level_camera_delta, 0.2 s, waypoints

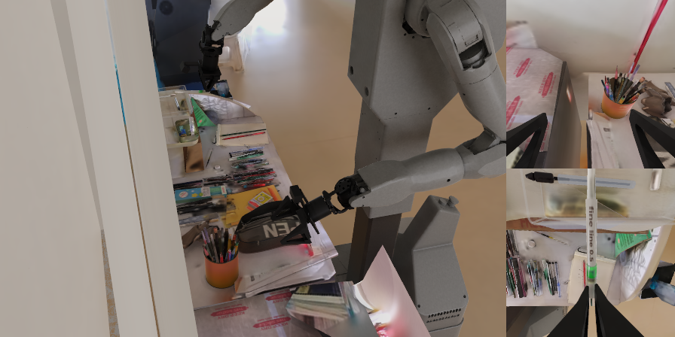R -167 1239 1953, -14 99 -4, -24 0 97, 6. L 72 1213 1207, -88 43 -22, -24 0 97, 89. Base. Head -25 62. Camera 1469, 0 64 77, 100 0 0

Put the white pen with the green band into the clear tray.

R474499508501500500496 L500500500500500500499 B500500500 E500500
